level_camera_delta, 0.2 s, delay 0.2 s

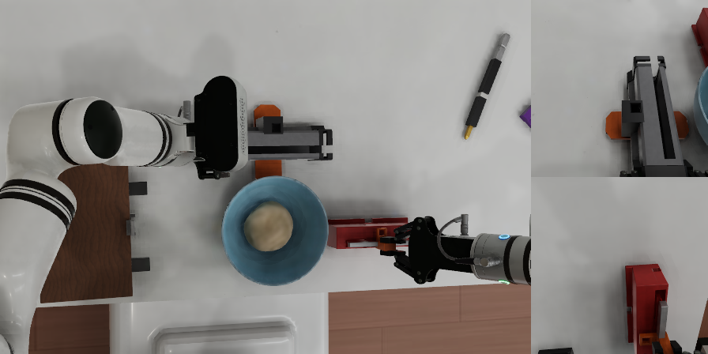R 357 777 -105, -50 87 -1, 1 0 -100, 11. L 126 808 37, 54 84 1, 2 0 -100, 44. Camera 854, 22 98 -1, 98 -22 0

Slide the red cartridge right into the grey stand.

R502477525500500500489 L500500500500500500456
